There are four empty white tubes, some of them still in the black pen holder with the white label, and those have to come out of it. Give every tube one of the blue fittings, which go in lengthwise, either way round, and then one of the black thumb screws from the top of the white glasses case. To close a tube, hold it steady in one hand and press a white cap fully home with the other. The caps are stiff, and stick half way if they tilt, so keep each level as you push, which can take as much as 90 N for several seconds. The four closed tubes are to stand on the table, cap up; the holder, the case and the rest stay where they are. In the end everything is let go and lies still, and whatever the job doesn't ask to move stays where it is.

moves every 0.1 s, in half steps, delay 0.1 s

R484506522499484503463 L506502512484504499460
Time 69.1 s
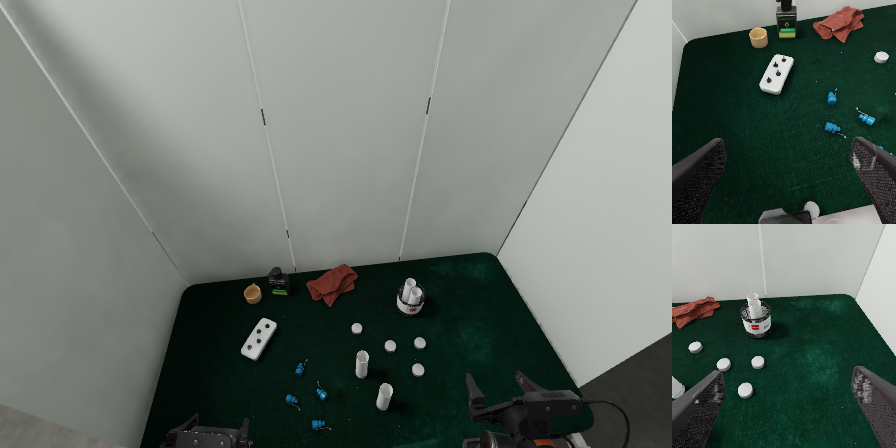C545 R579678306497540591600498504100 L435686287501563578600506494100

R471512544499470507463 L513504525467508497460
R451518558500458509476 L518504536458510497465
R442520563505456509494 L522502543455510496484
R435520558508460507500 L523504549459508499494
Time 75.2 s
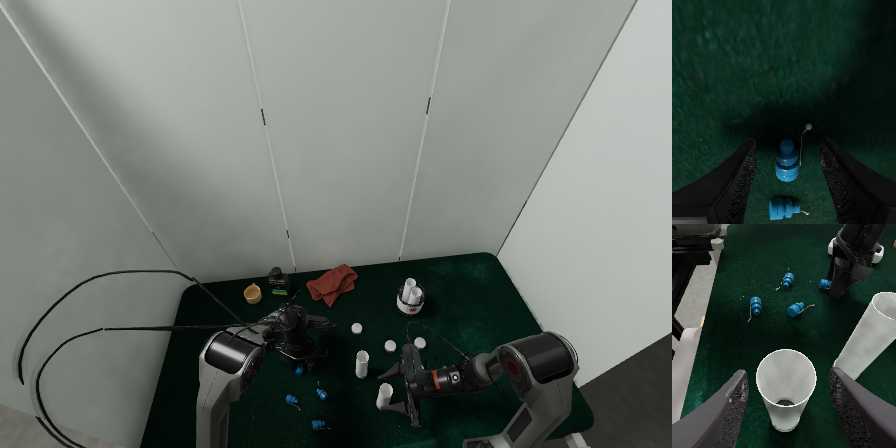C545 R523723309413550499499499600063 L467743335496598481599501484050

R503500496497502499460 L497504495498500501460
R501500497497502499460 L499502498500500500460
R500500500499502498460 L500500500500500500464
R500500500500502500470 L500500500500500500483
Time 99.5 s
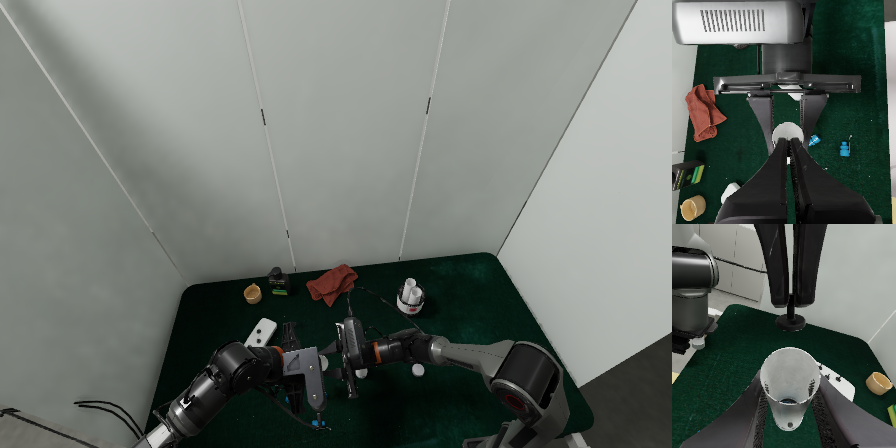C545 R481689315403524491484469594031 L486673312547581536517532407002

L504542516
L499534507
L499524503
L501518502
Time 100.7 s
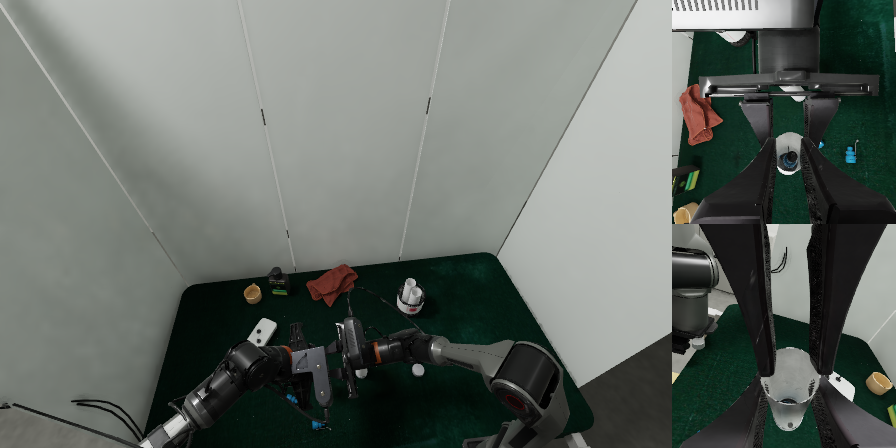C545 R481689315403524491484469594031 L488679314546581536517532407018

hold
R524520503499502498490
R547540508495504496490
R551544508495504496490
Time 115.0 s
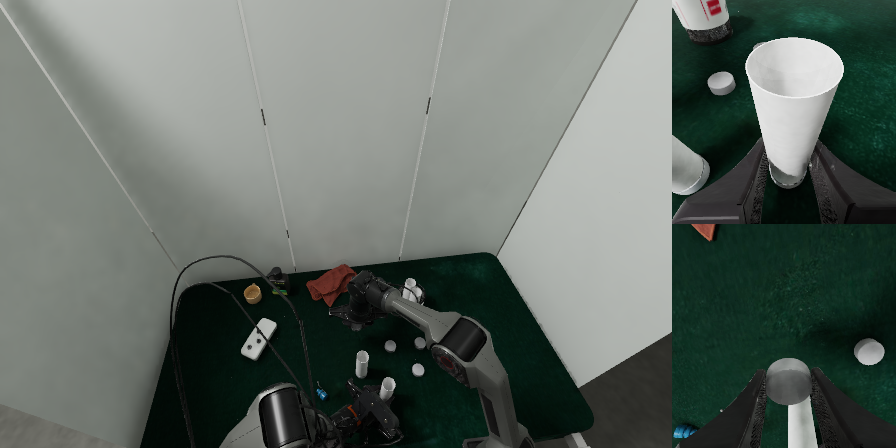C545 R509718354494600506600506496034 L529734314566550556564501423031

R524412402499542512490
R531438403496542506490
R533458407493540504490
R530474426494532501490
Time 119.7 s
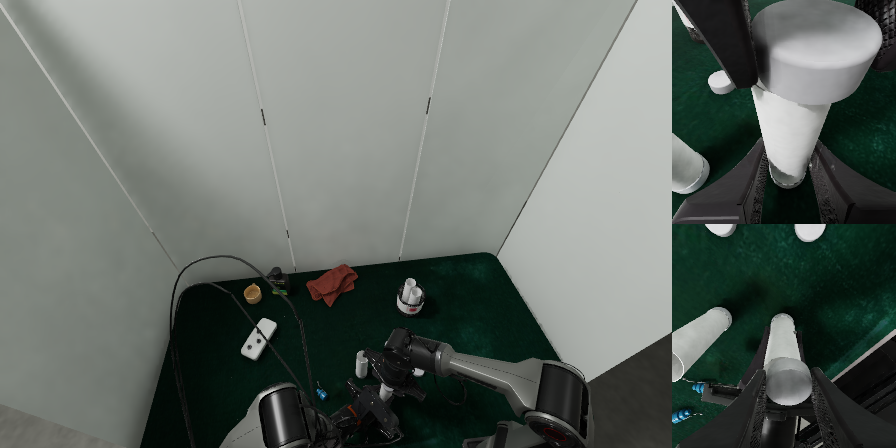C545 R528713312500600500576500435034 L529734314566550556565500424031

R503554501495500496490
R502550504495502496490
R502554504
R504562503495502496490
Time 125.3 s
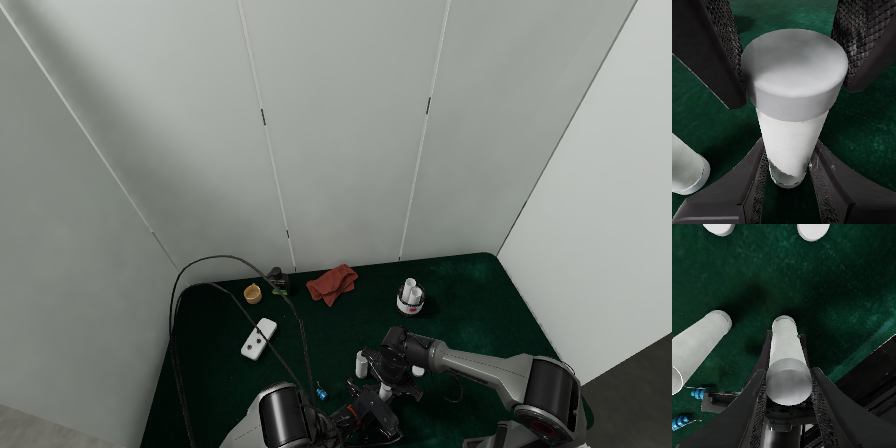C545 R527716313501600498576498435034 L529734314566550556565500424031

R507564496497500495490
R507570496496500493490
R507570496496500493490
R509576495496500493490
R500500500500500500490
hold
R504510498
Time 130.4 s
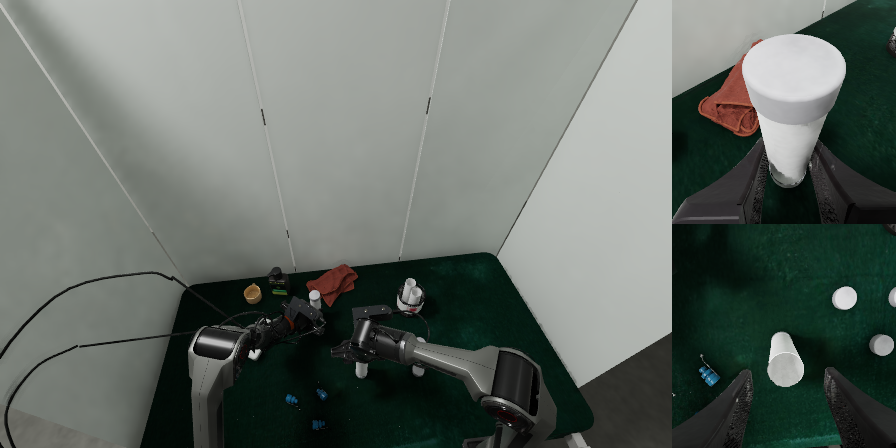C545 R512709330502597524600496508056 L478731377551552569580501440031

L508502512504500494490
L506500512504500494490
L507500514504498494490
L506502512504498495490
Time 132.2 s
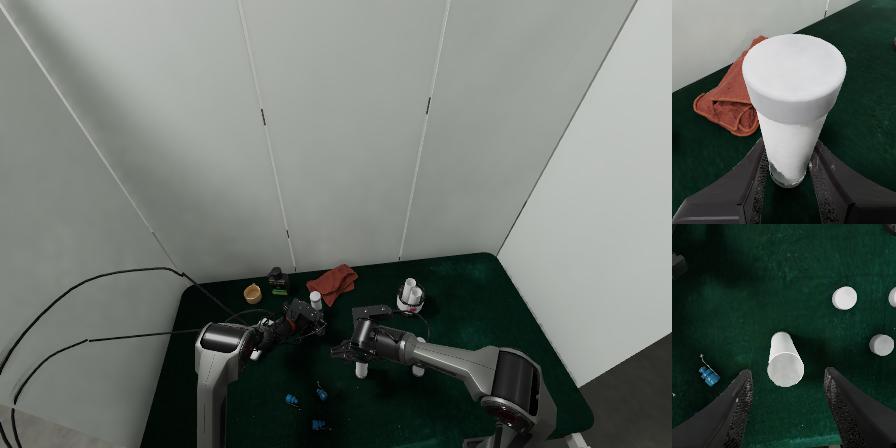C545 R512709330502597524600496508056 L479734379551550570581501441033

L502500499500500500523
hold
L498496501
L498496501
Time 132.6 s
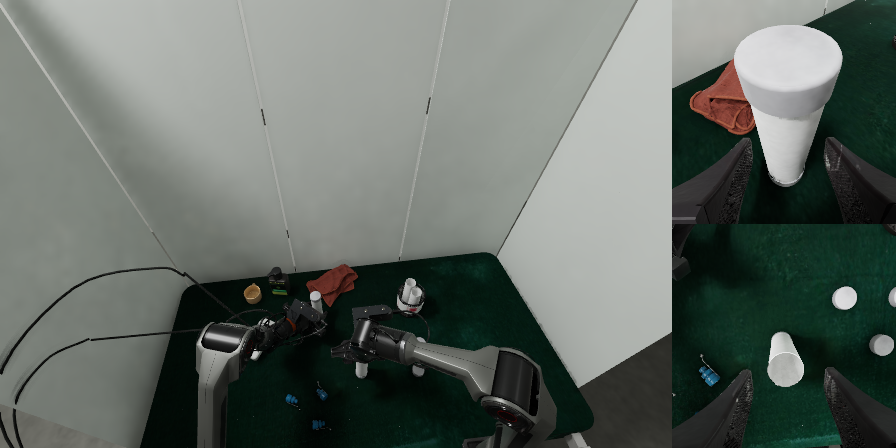C545 R512709330502597524600496508056 L479735379551550570581500441057

L498496501
L486480482
L475464464499502503500
L472456440499504512500
L474456428500506518500
L482470438498506519500
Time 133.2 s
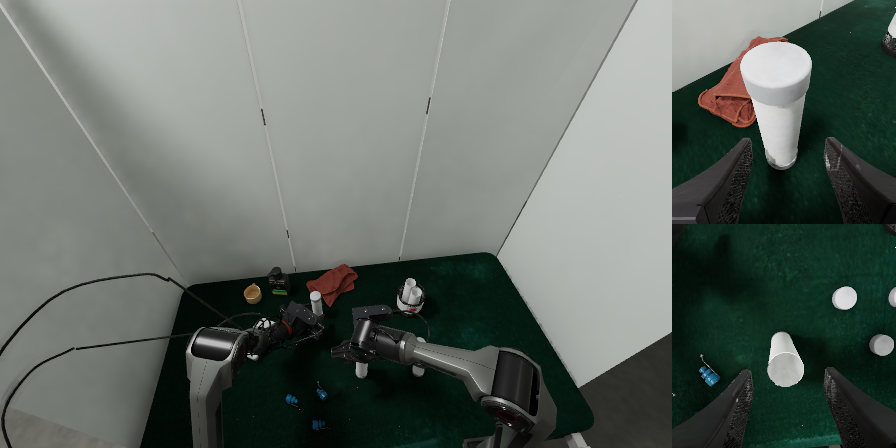C545 R512709330502597524600496508056 L477730373551551569580502440057

L485484431497508524500
L490490422496510531500
L493494425495512530500
L492502423495512534492
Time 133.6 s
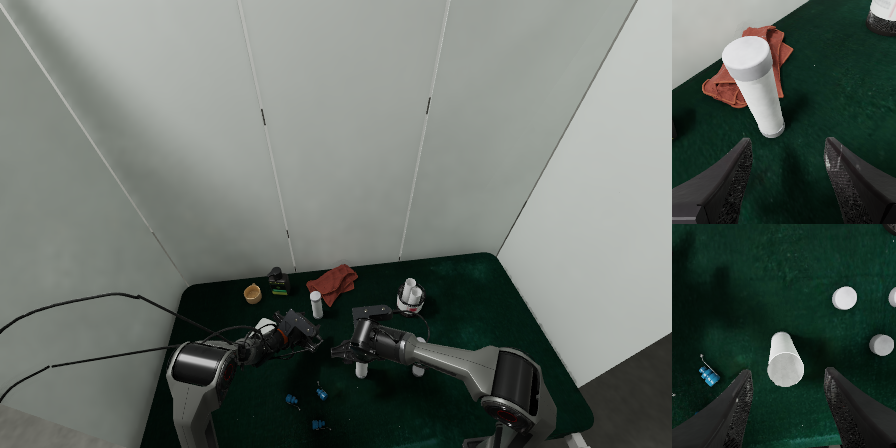C545 R512709330502597524600496508056 L474726362546559566577511437057

L489506420492512538492
L492516419488512542500
L493522420484512544500
L495526424479510542500
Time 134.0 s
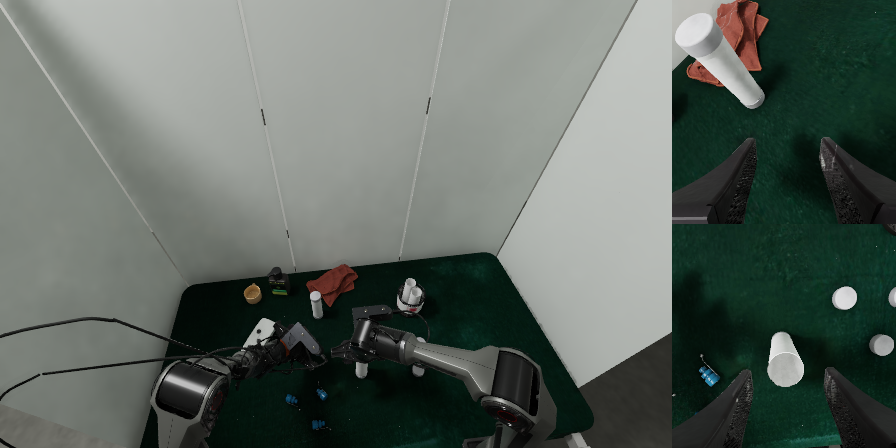C545 R512709330502597524600496508056 L474727348537572559567524430050

L498526425476512541500
L500526421473512540500
L506522419471514540500
L512514418471516535500
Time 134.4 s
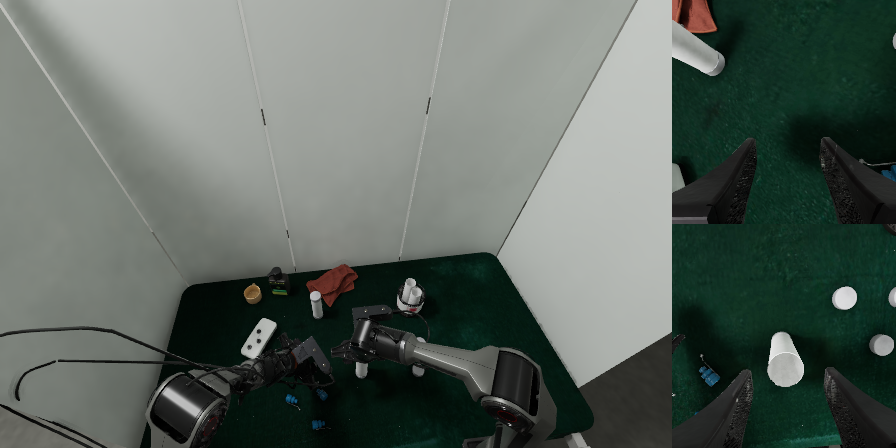C545 R512709330502597524600496508056 L475731336524585547557527422050

L515510416469518532500
L510504441477512521500
L512500440478512518500
L516496434476514519500
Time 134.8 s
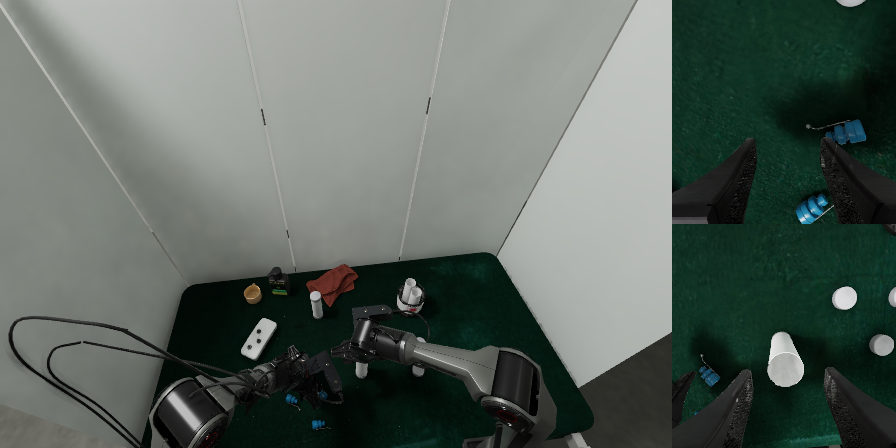C545 R512709330502597524600496508056 L477733324513594531546522414050

L515496441479514515500
L513494437477514516500
L512492436479514515500
L512490436478514514500
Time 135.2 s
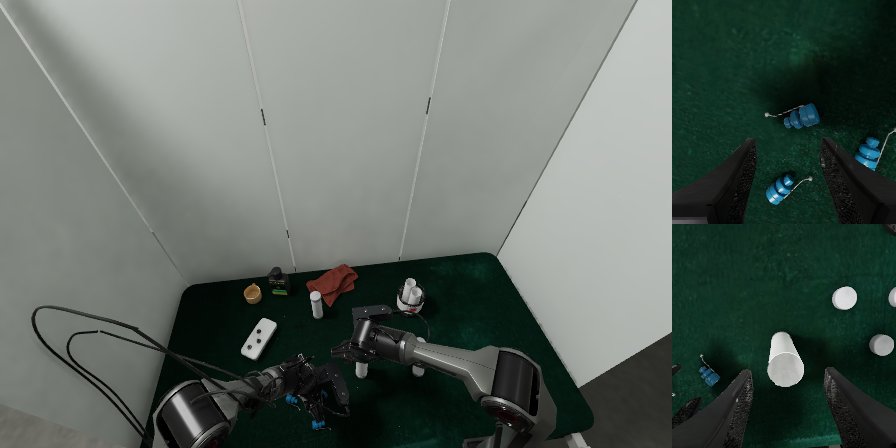C545 R512709330502597524600496508056 L480733314507598519538515409050

L505492457485510510500
L502492465487510509500
L503492467488510508500
L503490467488510506500
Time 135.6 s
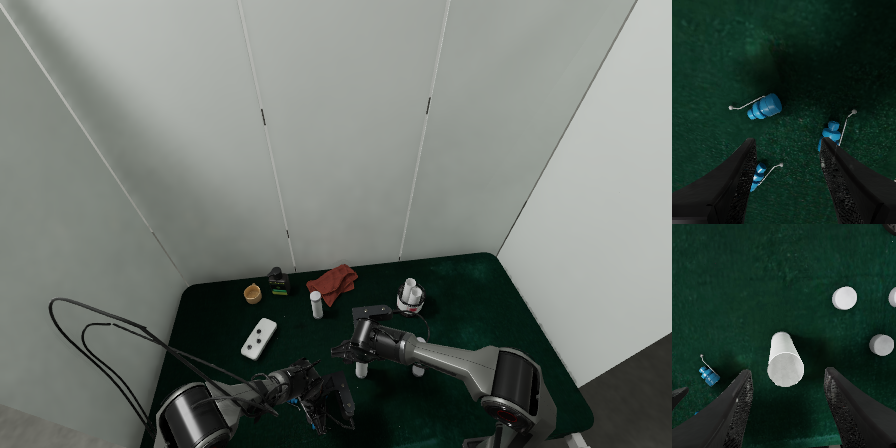C545 R512709330502597524600496508056 L481732307503600510532508406050

L502492470489508505500
L501492475491508505500
L503492479493506504500
L501492479493506504500
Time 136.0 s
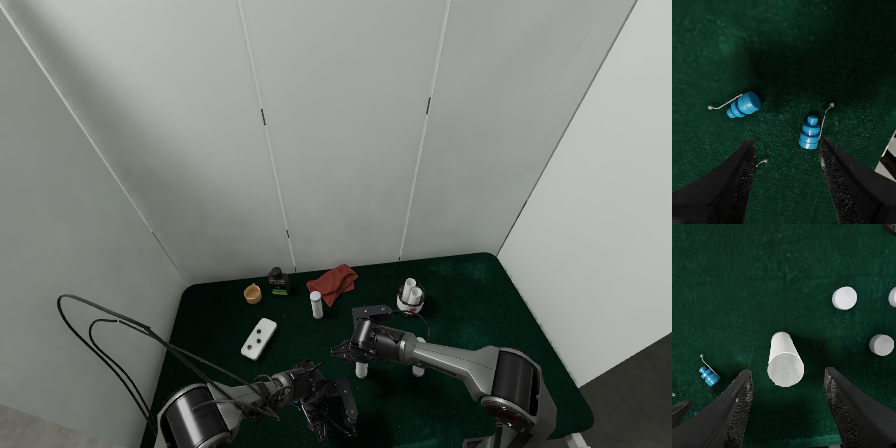C545 R512709330502597524600496508056 L482732302501600504529504404050

L501492479494506505500
L502492481494506505500
L500492487495504503500
L499494494
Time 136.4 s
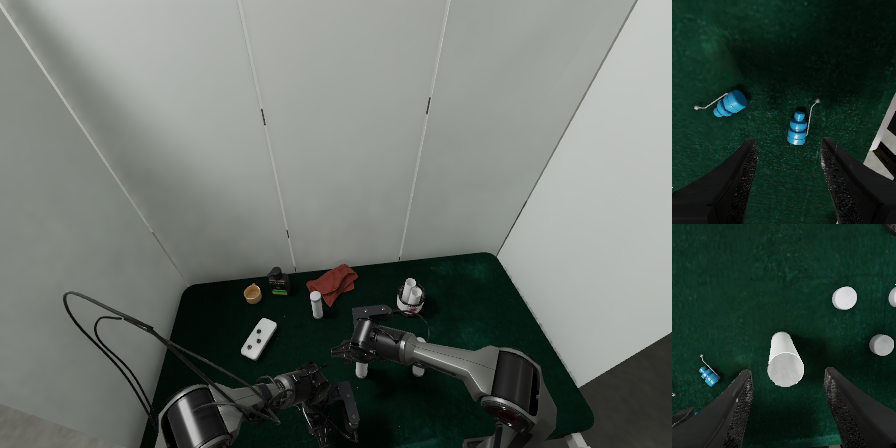C545 R512709330502597524600496508056 L483731300499600501526501404050

L498496496
L499496498
L497496499
L497496499
hold
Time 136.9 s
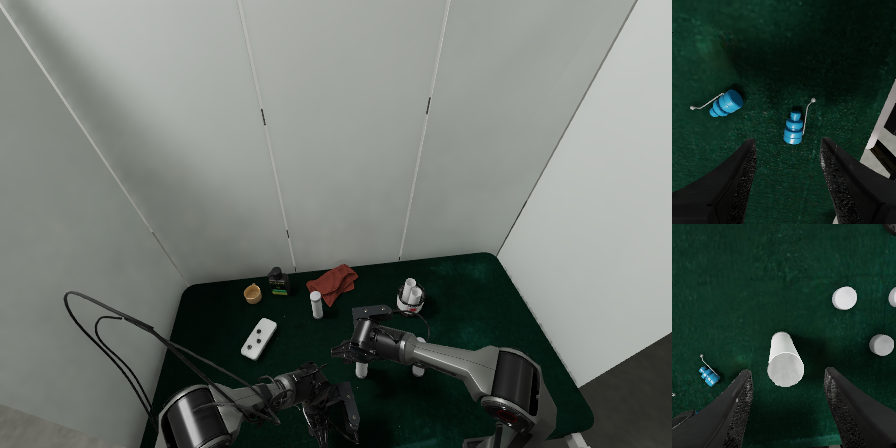C545 R512709330502597524600496508056 L483731299499600500526500403050

hold
hold
hold
R498470501501498502500
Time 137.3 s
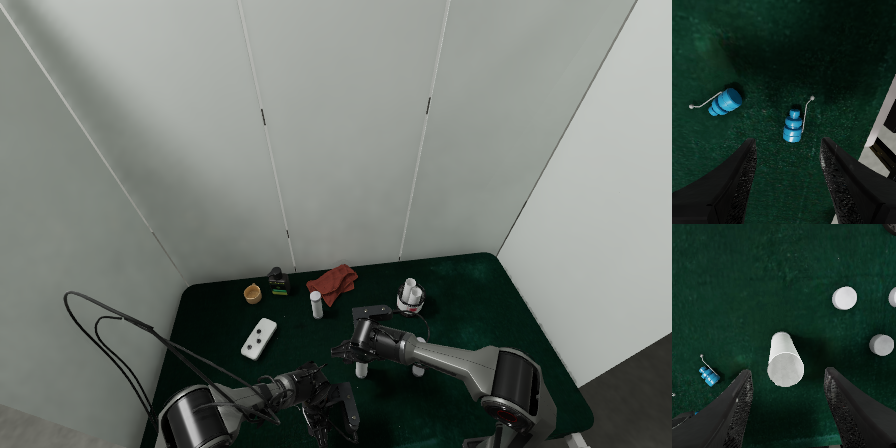C545 R512709330502597524600496508056 L483731299498600499526500403050

R499442503502496504500
R495444503509486513500
R497464499514476518500
R493488499518470522500
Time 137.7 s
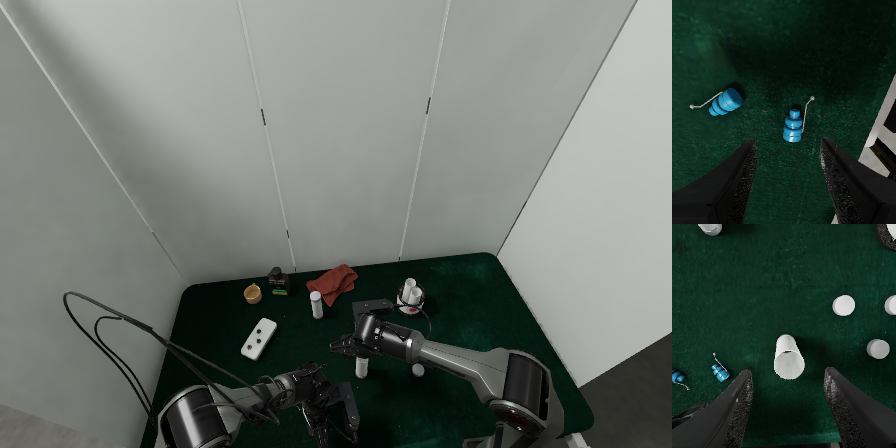C545 R511702331496596527599501512056 L483730299498600500526500403050

R487502502521468523500
R487504505523466524506
R487504505526466525506
R486502503527466527500
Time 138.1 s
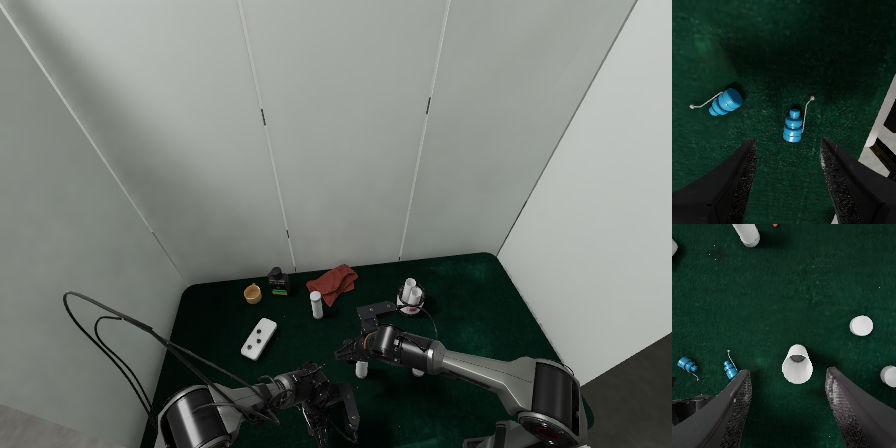C545 R509702331476590536594512531061 L483730299498600500526500403050

R484502504527466527500
R487500505527468527500
R488500504526468525500
R488498504526468525500
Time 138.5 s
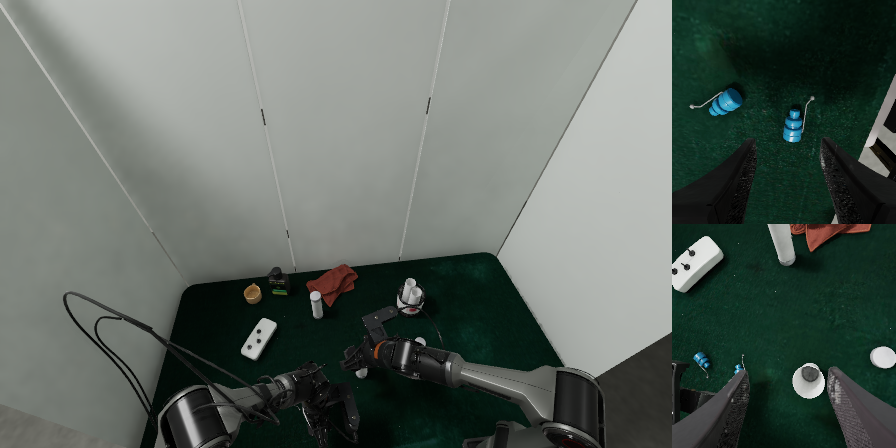C545 R508703330459581541586519548061 L483730299498600500526500403050

R489496501527468527500
R490496498530466528500
R489494497532464527500
R491494496530466523500
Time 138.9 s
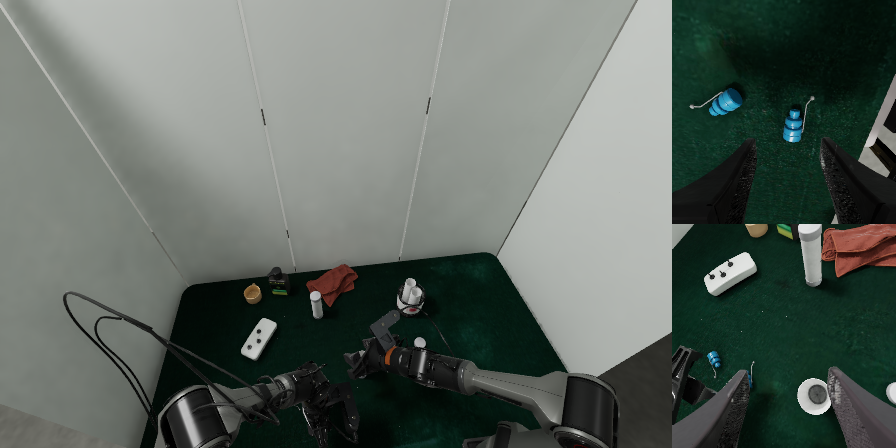C545 R506704330439566543571522567061 L483730299498600500526500403050

R493492495527468522500
R496494493525470519500
R498498492523468515500
R504506495524468508500
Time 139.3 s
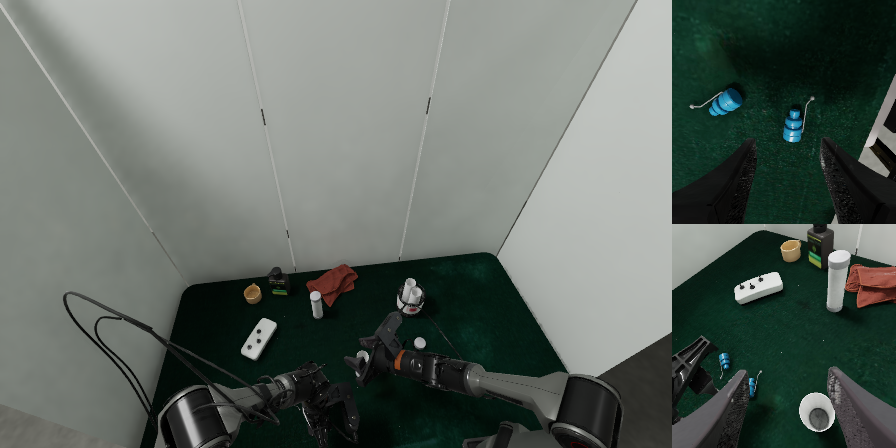C545 R505702329426554541558519579061 L483730299498600500526500403050

R510516497526468502500
R514524502521476496500
R513526504515484495500
R513526507511490495500
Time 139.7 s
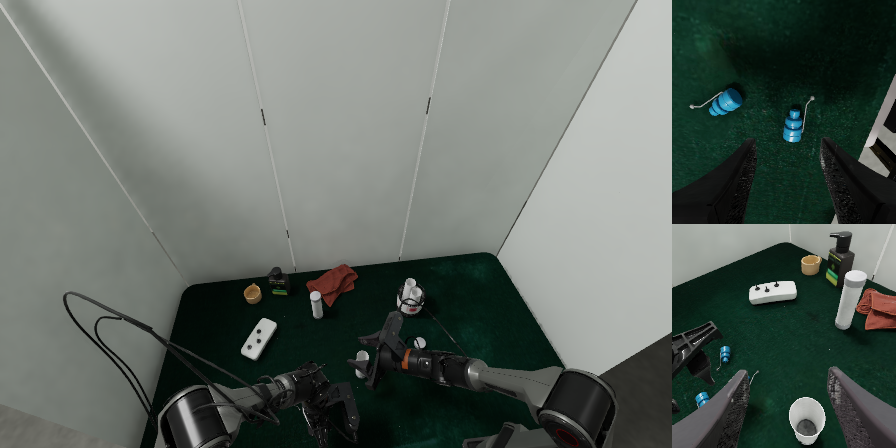C545 R506703329420548535544509589061 L483730299498600500526500403050

R513524507508492494500
R513522507506494495500
R514522506506494495500
R514522506506496495500
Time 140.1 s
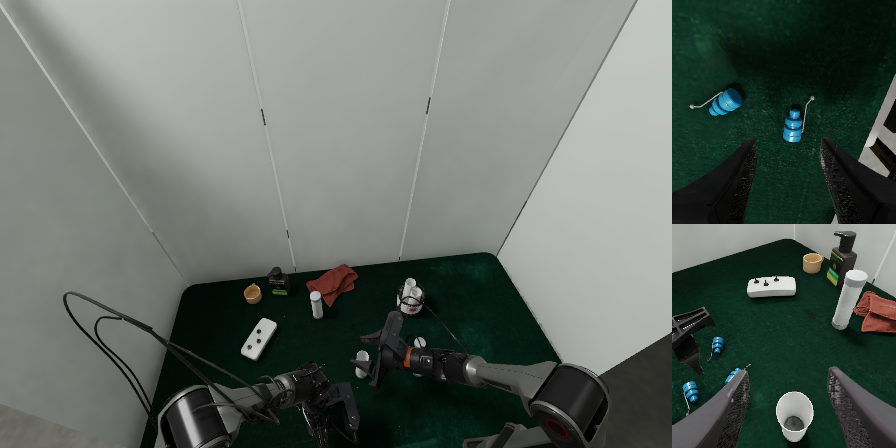C545 R508706331419549534540502592061 L483730299498600500526500403050

R511520503503496496500
R507514501
R504510500
R503508501
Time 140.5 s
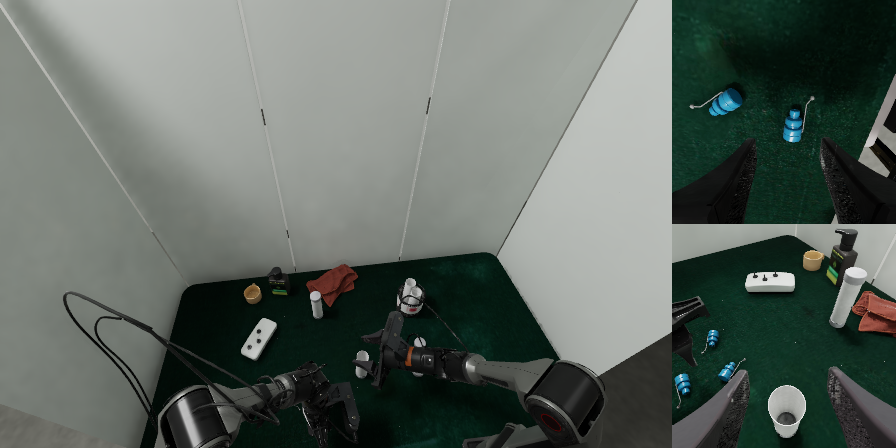C545 R509707331420549534538499592061 L483730299498600500526500403050

R503508501
R503508501
R503506501
R502504499
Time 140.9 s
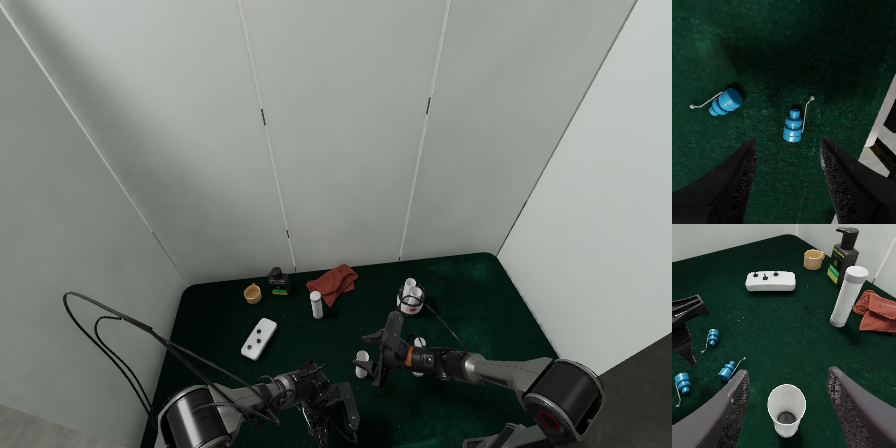C545 R509708332420549533538500592061 L483730299498600500526500403050

hold
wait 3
R502530499 L504524494500510500500
R503558496501500497500 L505548488500520500500
R502568499 L503564487499520503500
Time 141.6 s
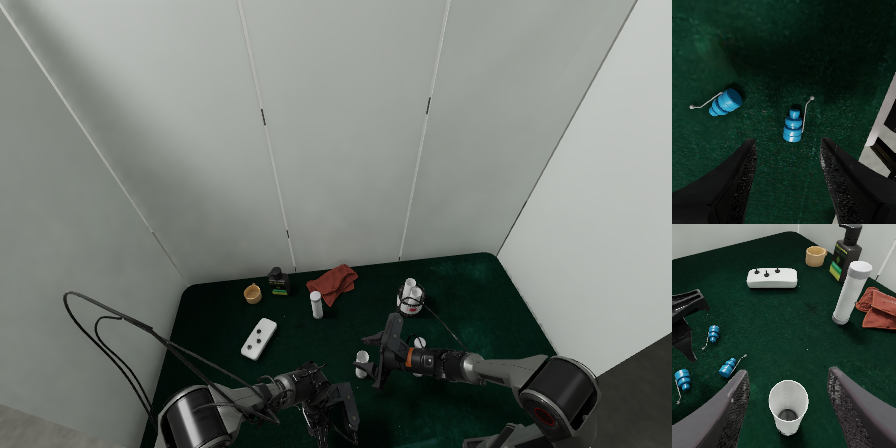C545 R509711331420550532537500593061 L483731299498600500523500403050

R502562504 L501572488499514503500
R500544504 L497560490499506503500
R497534504 L495552491
R499518503 L494534492
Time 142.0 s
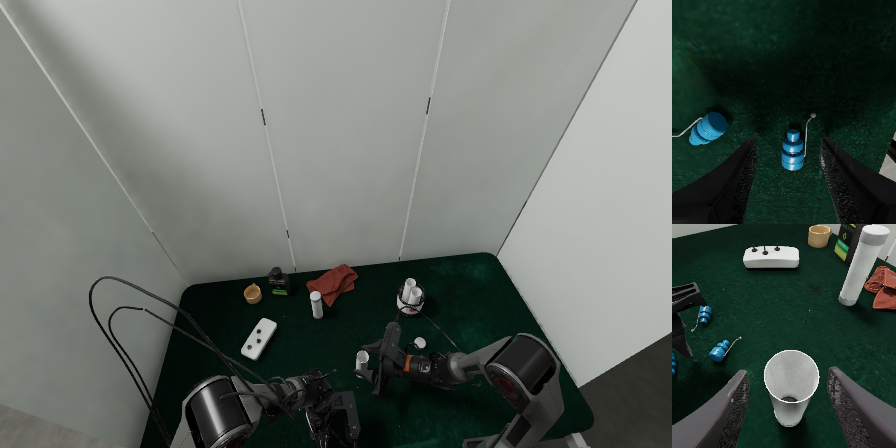C545 R510722330420551532537500593061 L484740298499600500517500401050

R499506503 L493522490
L491514491
L491514491
L491514491
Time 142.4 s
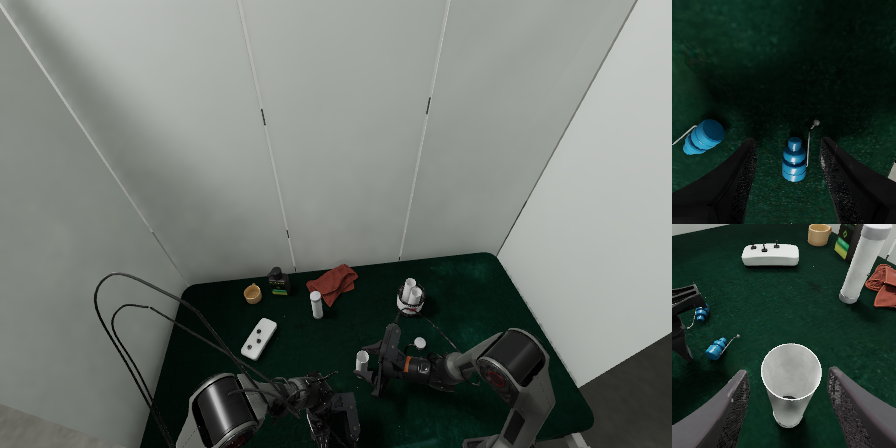C545 R510723331420551532537499593061 L484742298499600501517501401050

L491514491
R500500500498502501460 L494510492497502504460
R500500500498502501460 L497506495498502501460
R500500500500500500460 L498502496500502500465
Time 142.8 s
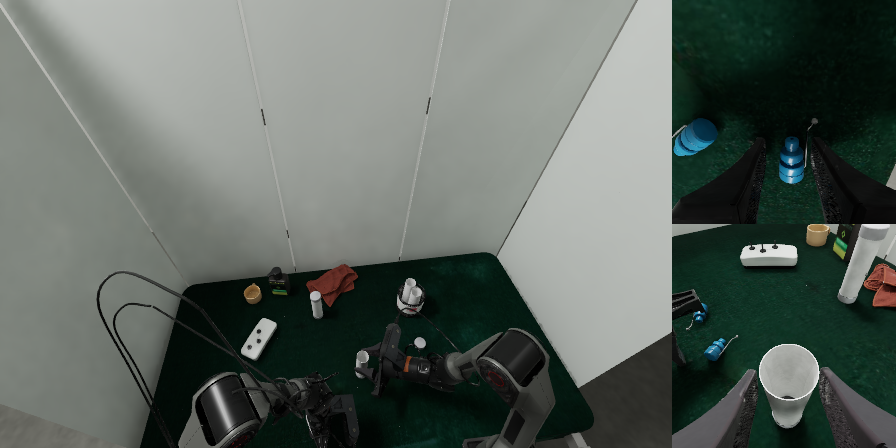C545 R510723331420550533538500592040 L483743297498600500516500401026

R500500500500500500470 L499500498500500500483
R500500500500500500470 L499500498500500500484
R500500500500500500470 L499500498500500500484
L498470501501500497490
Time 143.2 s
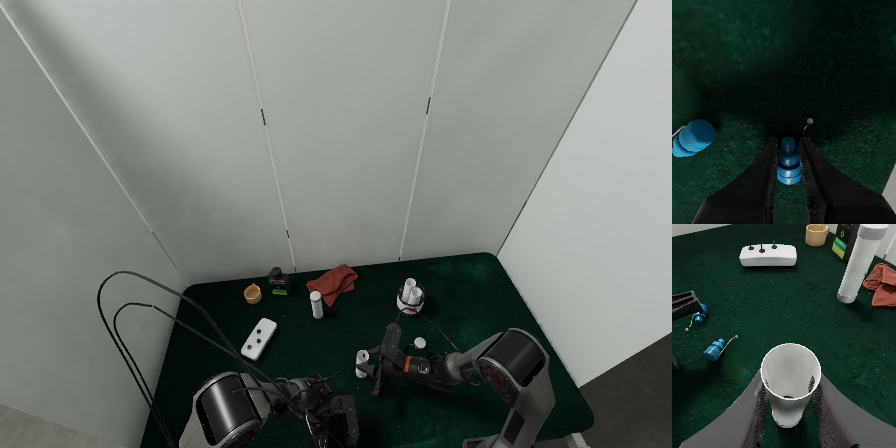C545 R510723331420550533538500592031 L483743297498600500516500401017

L499440503500498496490
L500442504
R494468496501496502490 L499418512502498486490
R488438495502494504490 L501392524506496472490
